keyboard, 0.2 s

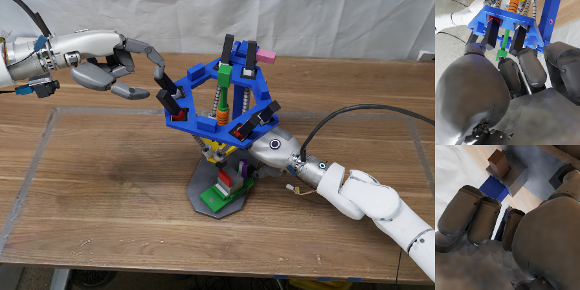R 82 795 581, -29 81 51, 57 58 -58, 88, tips -44 -117 235, -42 -225 236, -7 -141 131, 15 -145 126, 32 -144 124. L -111 468 493, 73 64 -23, 49 -25 84, 29, tips -49 141 237, -47 178 237, -18 134 146, 1 139 144, 16 150 121. Camera 853, 0 79 61, 100 -1 0

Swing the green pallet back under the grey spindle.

R> a4 w4 z2 L> z2
